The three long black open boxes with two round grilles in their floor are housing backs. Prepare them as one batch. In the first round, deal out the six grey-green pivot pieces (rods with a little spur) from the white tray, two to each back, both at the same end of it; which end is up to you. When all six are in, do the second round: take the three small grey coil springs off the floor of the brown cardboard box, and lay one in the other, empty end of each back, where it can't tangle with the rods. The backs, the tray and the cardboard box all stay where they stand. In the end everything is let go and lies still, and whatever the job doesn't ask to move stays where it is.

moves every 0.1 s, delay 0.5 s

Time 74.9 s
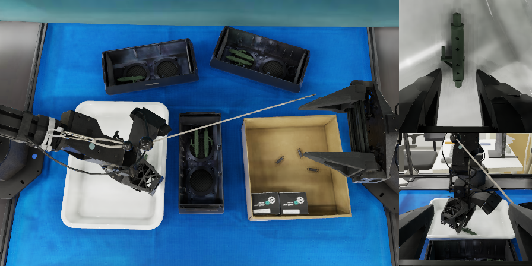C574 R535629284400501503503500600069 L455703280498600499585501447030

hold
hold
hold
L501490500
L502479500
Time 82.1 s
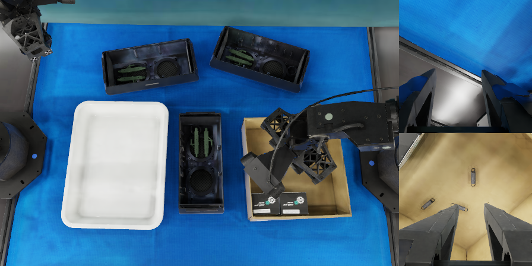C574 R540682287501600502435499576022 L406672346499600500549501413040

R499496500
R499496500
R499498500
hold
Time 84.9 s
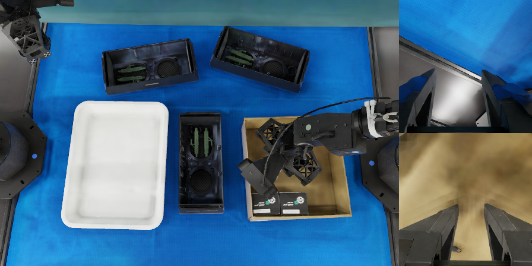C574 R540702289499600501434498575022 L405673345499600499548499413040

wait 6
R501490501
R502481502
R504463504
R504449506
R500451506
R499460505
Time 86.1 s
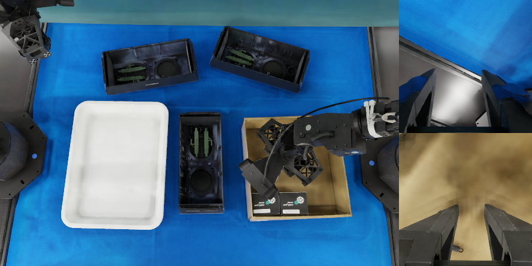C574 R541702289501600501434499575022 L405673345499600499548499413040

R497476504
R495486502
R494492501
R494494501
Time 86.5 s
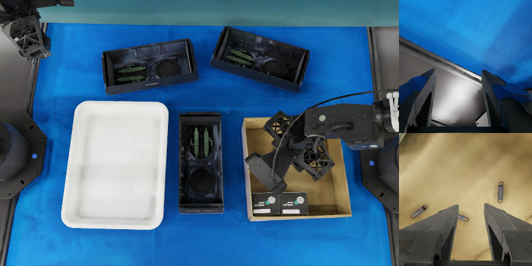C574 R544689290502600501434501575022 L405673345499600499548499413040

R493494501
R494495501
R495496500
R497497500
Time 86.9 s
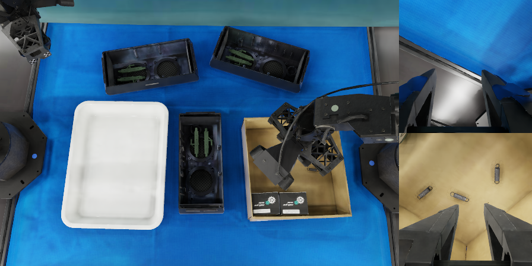C574 R545685291502600501434501575022 L405673345499600499548499413040

R498499500
hold
hold
hold
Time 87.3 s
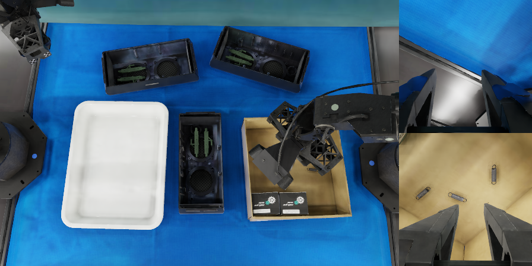C574 R543684291501600501434500575022 L405673345499600499548499413040

R497505503503499500500
R494511508507497500500
R491525511510495500500
R489535513512493499500
R494542508509495499500
R502545502504498498500
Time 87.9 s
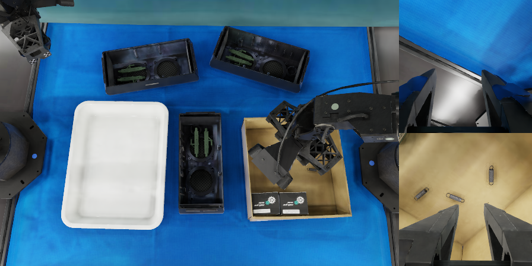C574 R543683292500600502434498575022 L405673345499600499548499413040

R506536500
R507527499
R506515499
R504508500
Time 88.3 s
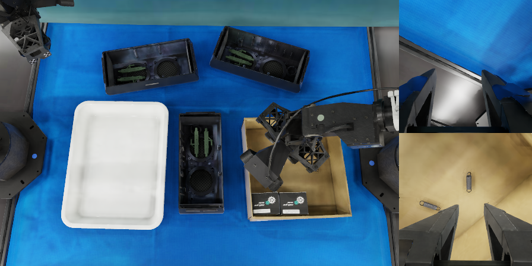C574 R538692296498599515430488570022 L405673345499600499548499413040

R505505499
R504504499
R503503499
R504504499
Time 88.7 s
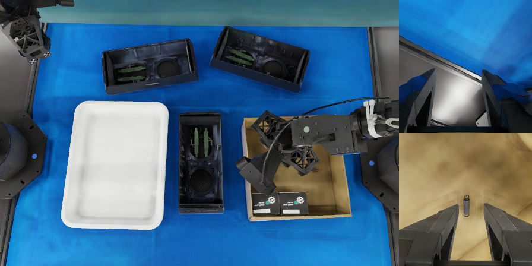C574 R537701296497599516429487569022 L405673345499600499548499413040

R503503499
R504504499
R503503499
R502502499
R502501499
R502501500
hold
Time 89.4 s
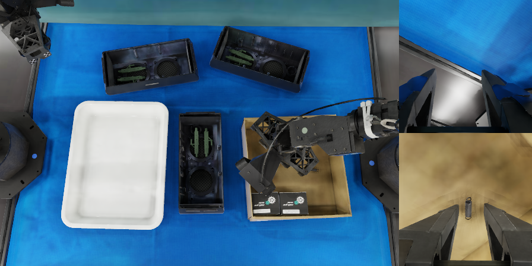C574 R538702296499599515429488570022 L405673345499600499548499413040

hold
hold
R501500500500500500478
R501500500500500500478
R501500500500500500490
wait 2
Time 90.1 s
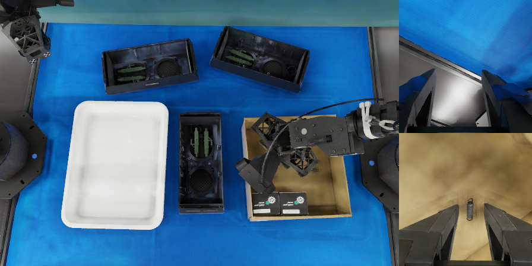C574 R538702296499599516429489570022 L405673345499600499548499413040

hold
R500492500
R500483500
R499466500
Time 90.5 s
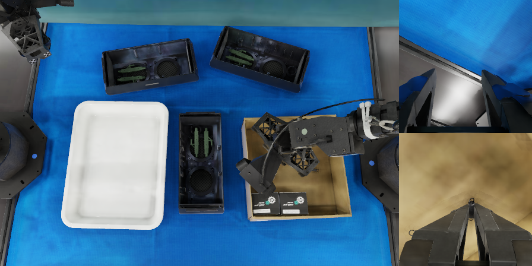C574 R538702296500599516429489570003 L405673345499600499548499413040

R496451500
R494447503500499502498
R494451506499498502498
R496463523498494501498
R498472539497491501498
R500485558495489500498
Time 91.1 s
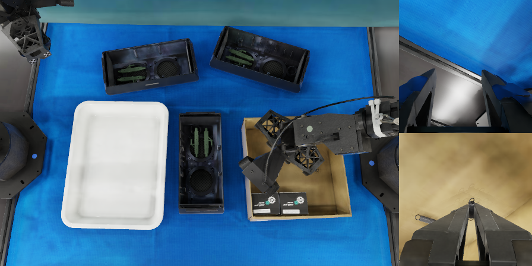C574 R540694296502599516429490570003 L405673345499600499548499413040

R500493568494487501498
R501499574494486500498
R502502575494486500498
R502502569495486501498
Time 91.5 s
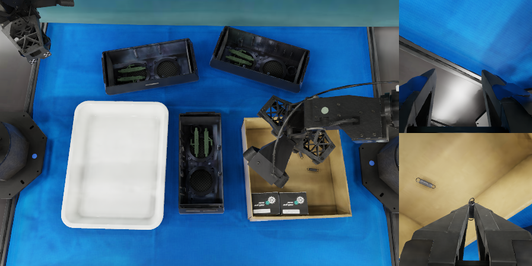C574 R540681302501599514423492563003 L405673345499600499548499413040

R502502563495488501498
R499500548496491501498
R498499534497494501498
R497497518499496501498
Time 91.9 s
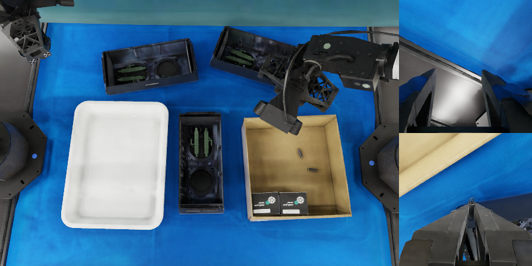C574 R542681327501600507412497547003 L405673345499600499548499413040

R496496509
R496496505
R496496504
R497496504
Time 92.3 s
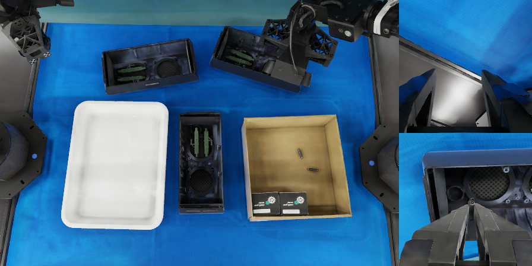C574 R544683344501600502406500535003 L405673345499600499548499413040

R497496503
R498497502
R499498503
hold
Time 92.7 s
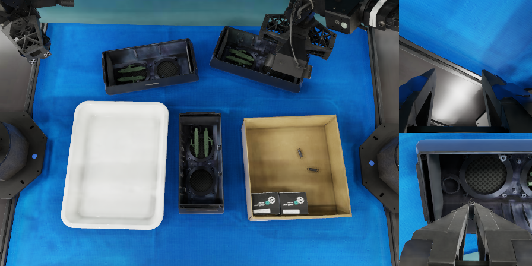C574 R544683346501600502406500534003 L405673345499600499548499413040

hold
hold
hold
hold
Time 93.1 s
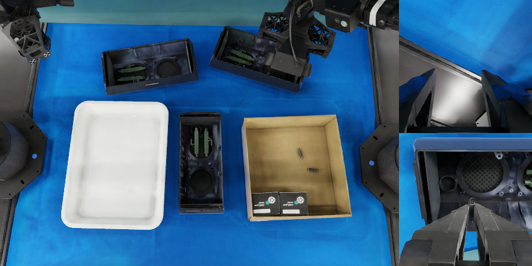C574 R543682346500600502406499533003 L405673345499600499548499413040

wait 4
R499506498
R499512496
R500526495
R502537494499501500498
R502541494
R502540495
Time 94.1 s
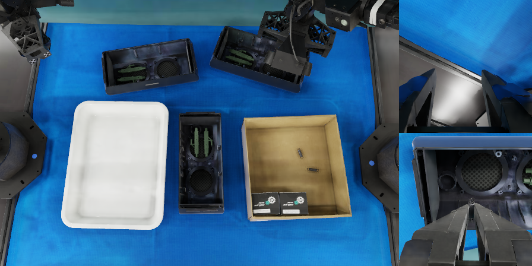C574 R543682347500600502406499534003 L405673345499600499548499413040

R503530495
R503522495
R502511496
R500505498
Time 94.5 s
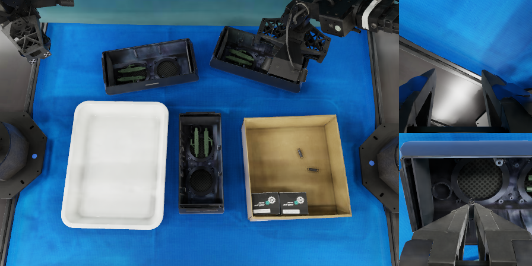C574 R543692347498600503406497534003 L405673345499600499548499413040

R501503497
R501502497
R500501497500500499514
R500501498500500499508
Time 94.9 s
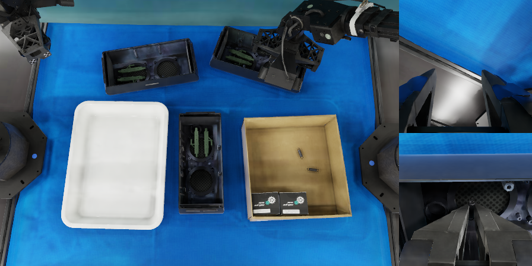C574 R542699347498600503406497534003 L405673345499600499548499413040

R500501498
hold
hold
hold
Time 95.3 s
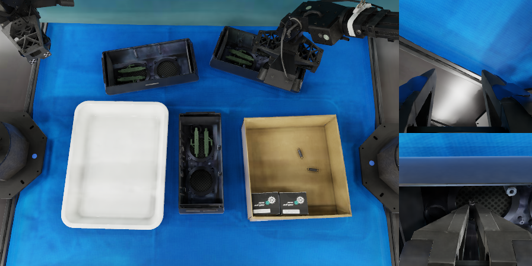C574 R543700347499600502406498534005 L405673345499600499548499413040

hold
hold
hold
hold
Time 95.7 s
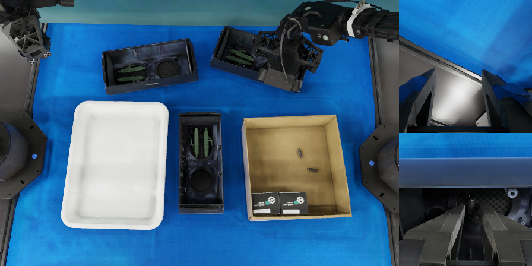C574 R543700347499600502406498534011 L405673345499600499548499413040

R500490500
R501482499
R499463501
R498447502
R500448492501507502500
R502456481501513501500
R506472458501526499511
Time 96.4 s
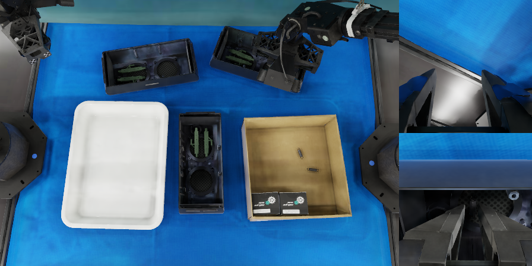C574 R543699346501600501406500534011 L405673345499600499548499413040

R512485439501536498511
R516495426501541497507
R518501422501544497500
R519504421502544496500
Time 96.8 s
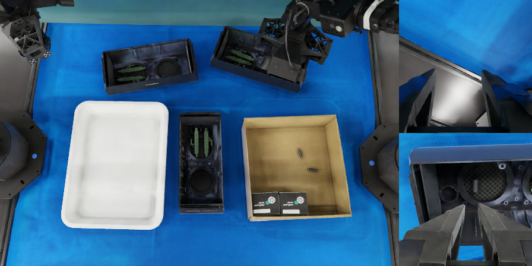C574 R544683343501600501409500542011 L405673345499600499548499413040

R520505421502544496500
R519505427502541496500
R519505432502538496500
R515504450502528497500
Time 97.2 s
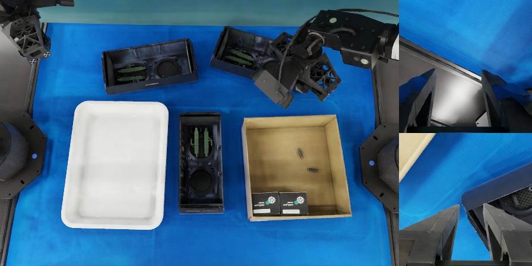C574 R547680320504600501444501583021 L405673345499600499548499413040

R511504464501520498500
R507503483501510498500
R504503494500504499500
R503503499
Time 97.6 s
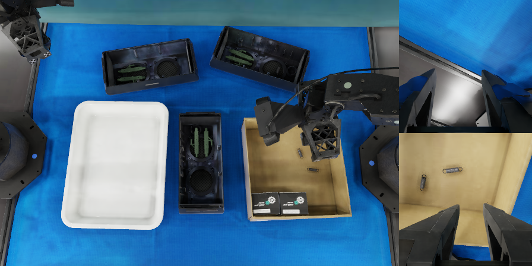C574 R552680292509600500498500600021 L405673345499600499548499413040

R502502500
R502502501
R502502501
R502502501
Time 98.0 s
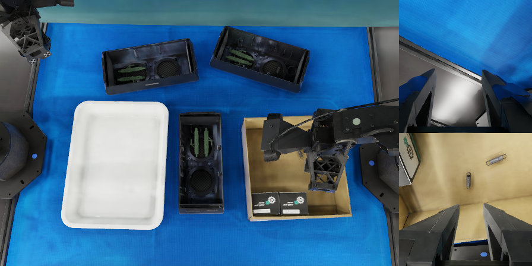C574 R554681283510599500515499599021 L405673345499600499548499413040

hold
hold
hold
hold
hold
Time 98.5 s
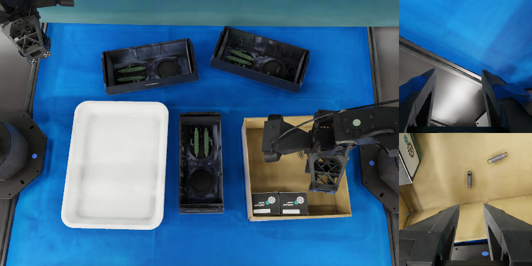C574 R555681283511599500515499599021 L405673345499600499548499413040

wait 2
R503506499
R506513499
R511527498
R514538497
R510543497
R505542497
R502532498
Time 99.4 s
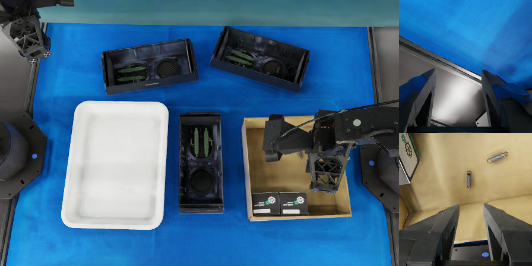C574 R556683283511599500515499599021 L405673345499600499548499413040

R502523498
R502513498
R503507498
R503503498
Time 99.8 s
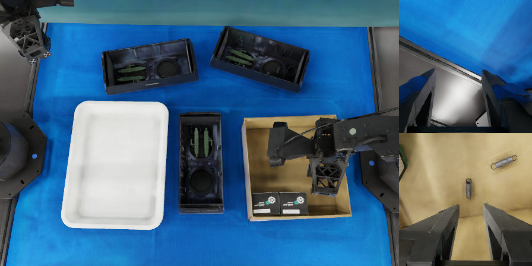C574 R559696283510600499516499599021 L405673345499600499548499413040

R503502498
R502502498
R502502499
R502502499
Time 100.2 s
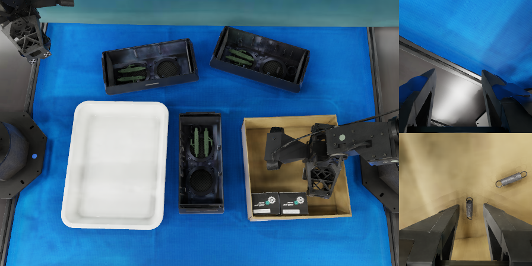C574 R558702283510600499516499599021 L405673345499600499548499413040

R502501499
hold
hold
hold
hold
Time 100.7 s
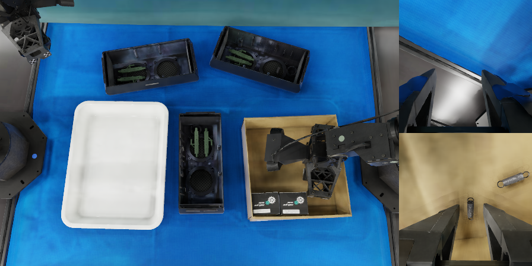C574 R559702283510599499516499599021 L405673345499600499548499413040

R499500500500500500478
R500500500500500500478
R500500500500501500490
hold
hold
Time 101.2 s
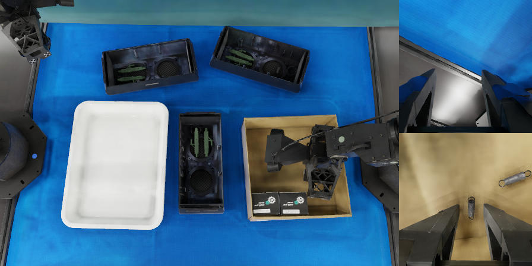C574 R559702282511599500515499599021 L405673345499600499548499413040

hold
R500492500
R500484500
R498465500
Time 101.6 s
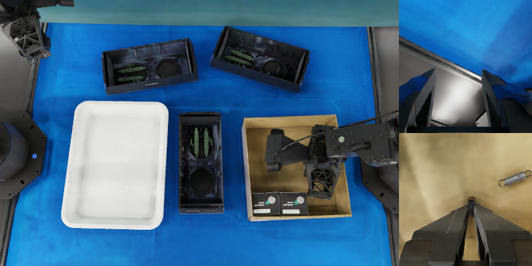C574 R559702282511599499516499599003 L405673345499600499548499413040

R495451501
R491448500
R488452500
R470463497500498503498
R455472494500496504498
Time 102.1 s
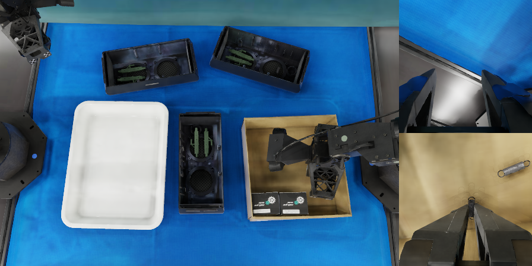C574 R561698282513599499516499599003 L405673345499600499548499413040

R437484492500495504498
R427492490500494504498
R422496489500494505498
R420497488500493506498
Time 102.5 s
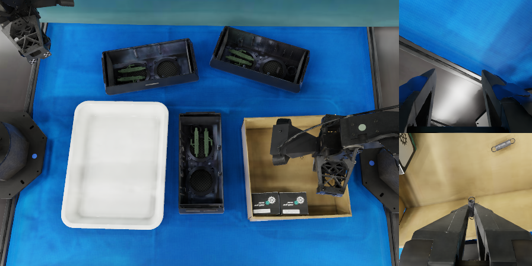C574 R557682282512599499516499599003 L405673345499600499548499413040

R420497488501493506498
R420496489501494506498
R426495490500494506498
R431494490500494505498
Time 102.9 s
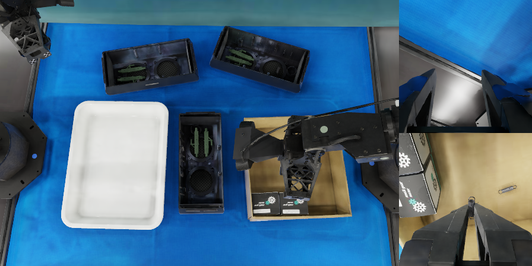C574 R535680279509600499511500599003 L405673345499600499548499413040

R448493493500495505498
R461491495500497505498
R477490497500498504498
R487489499500498504498
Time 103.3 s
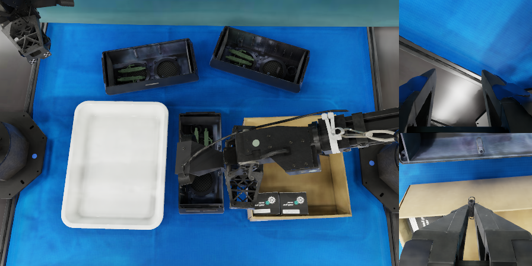C574 R509682275506600500504499600003 L405673345499600499548499413040

R492488500500498504498
R493488500500498504498
R493487500500499504497
R493488500500499504498
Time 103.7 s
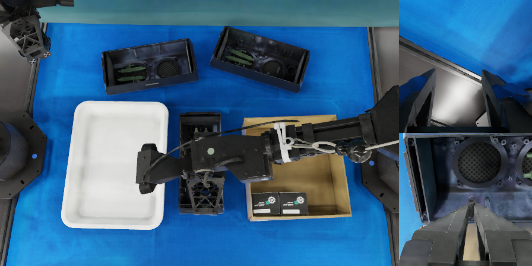C574 R496683273504600500501500600003 L405673345499600499548499413040

R494489499500499503497
R496491500
R498493500
R499495500
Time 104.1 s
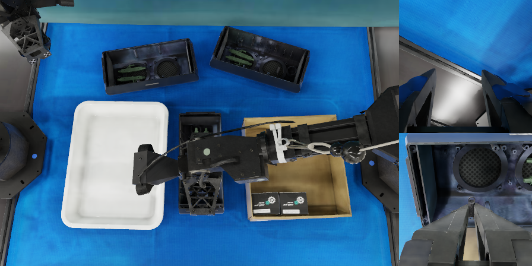C574 R495683273504600501500499600003 L405673345499600499548499413040

R499495499
R499497500
hold
hold
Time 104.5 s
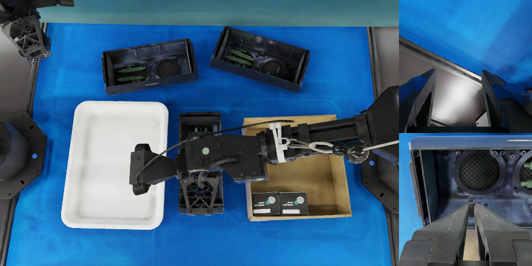C574 R494681273502600501500499600003 L405673345499600499548499413040

hold
hold
R501506500
R503513500
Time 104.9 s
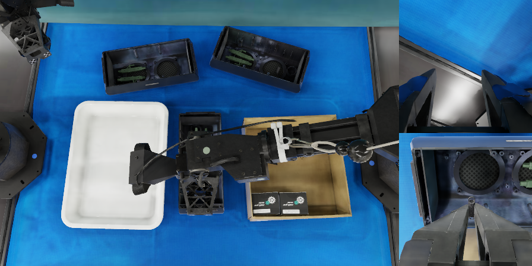C574 R494680273502600501500499600003 L405673345499600499548499413040

R504528501
R505541500
R505547500
R506552500500500497498
R507543500500500497498
R508534501501500496497
